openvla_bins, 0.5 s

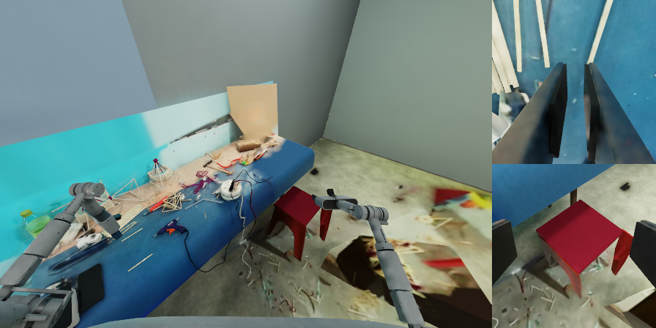R 417 180 913, 0 1 100, 100 -3 0, 88. L -622 343 807, 3 81 59, 87 27 -41, 12. Base. Camera 783, -2 -81 -59

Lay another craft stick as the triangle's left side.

128 128 128 128 128 128 254 113 129 150 129 121 124 32 128 128 128
